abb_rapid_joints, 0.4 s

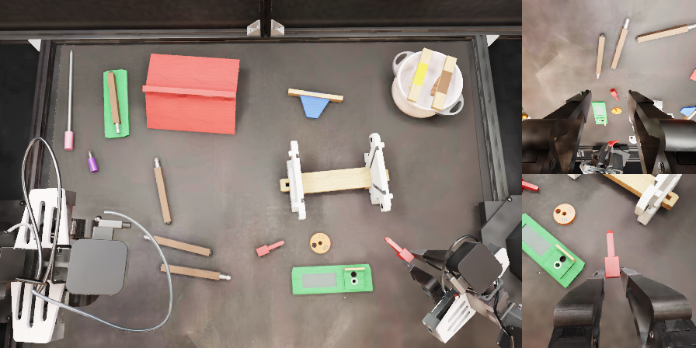R joints 42 -16 66 -60 54 130, -7 -233 79, 47 52 -72, 71 -71 -5, 13. L joints -3 -27 33 3 68 -2, -2 202 212, -1 -31 -95, 100 -1 0, 35. Camera 4 -1 705, 20 1 -98, -1 -100 -1
T_ROB_R: MoveAbsJ [41.6,-16.0,65.5,-59.8,53.5,129.9], vmax, fine, tool0;
T_ROB_R: g_MoveTo 12.9;
T_ROB_L: MoveAbsJ [-3.1,-27.1,33.1,3.5,68.0,-2.0], vmax, fine, tool0;
T_ROB_L: g_MoveTo 35.2;

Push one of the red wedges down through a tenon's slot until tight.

T_ROB_R: MoveAbsJ [35.7,-29.4,65.3,-48.4,53.7,128.2], vmax, fine, tool0;
T_ROB_R: g_MoveTo 0.0;
T_ROB_L: g_MoveTo 36.6;
